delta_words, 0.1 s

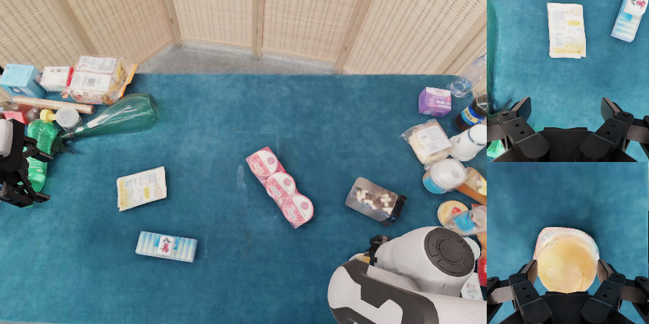R 274 805 62, -1 100 -1, -17 -1 -98, 72. L -444 671 249, 25 97 4, 18 0 -98, 85. Camera 845, -2 92 39, 100 2 0

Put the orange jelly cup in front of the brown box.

R right 2 down 7 away 5 tipaway 1 ccw 2 tipright 1 close 40 L right 0
